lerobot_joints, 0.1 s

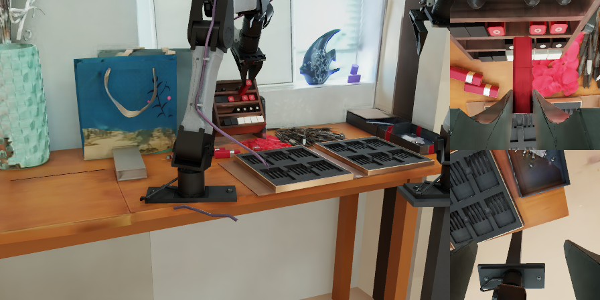R joints -12 85 110 -87 -6 -9, 273 -354 304, 48 0 -87, -2 -100 -1, 87. L joints -27 110 114 -73 -18 -41, 383 153 204, 45 13 -89, 31 -95 2, 18. Camera -1015 268 444, 95 -3 -31, -4 -100 0
{"right_j1.pos": -11.8, "right_j2.pos": 84.6, "right_j3.pos": 110.1, "right_j4.pos": -86.9, "right_j5.pos": -5.5, "right_j6.pos": -9.1, "right_grip.pos": 100, "left_j1.pos": -26.7, "left_j2.pos": 109.9, "left_j3.pos": 114.3, "left_j4.pos": -73.2, "left_j5.pos": -18.4, "left_j6.pos": -41.5, "left_grip.pos": 21}

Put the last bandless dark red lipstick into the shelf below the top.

{"right_j1.pos": -11.8, "right_j2.pos": 84.6, "right_j3.pos": 110.1, "right_j4.pos": -86.9, "right_j5.pos": -5.5, "right_j6.pos": -9.1, "right_grip.pos": 100, "left_j1.pos": -26.8, "left_j2.pos": 110.8, "left_j3.pos": 113.9, "left_j4.pos": -73.3, "left_j5.pos": -19.5, "left_j6.pos": -41.5, "left_grip.pos": 5}
